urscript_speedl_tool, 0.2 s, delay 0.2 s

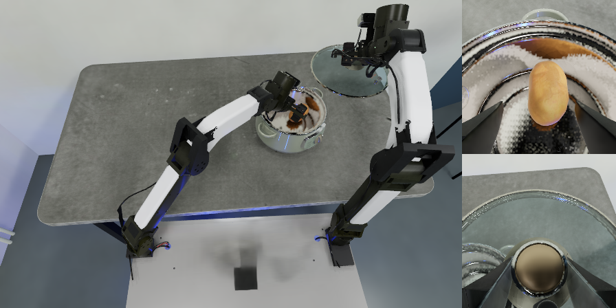R 362 516 638, 5 71 70, 100 -1 -6, 45. L 212 704 621, 53 68 50, 69 0 -73, 64. Camera 845, 0 86 52, 100 0 0

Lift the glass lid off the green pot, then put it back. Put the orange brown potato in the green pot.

speedl(in_tool([-0.040, -0.058, 0.030, 0.09, -0.02, -0.10]), a=5) # right
rq_move(255) # right
speedl(in_tool([-0.004, -0.063, -0.135, 0.06, -0.03, -0.08]), a=5) # left
rq_move(69) # left
